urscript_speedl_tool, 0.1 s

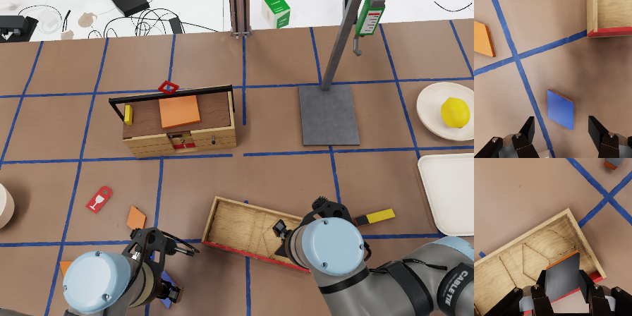R 97 736 106, -4 99 13, 71 12 -69, 45. L -208 736 24, 0 100 0, 95 0 -30, 71. Camera 798, -4 91 42, 100 5 0

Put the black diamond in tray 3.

speedl(in_tool([0.000, -0.003, 0.009, 0.00, 0.00, 0.00]), a=5) # right
rq_move(241) # right
speedl(in_tool([0.000, 0.000, 0.000, 0.00, 0.00, 0.00]), a=5) # left
rq_move(49) # left
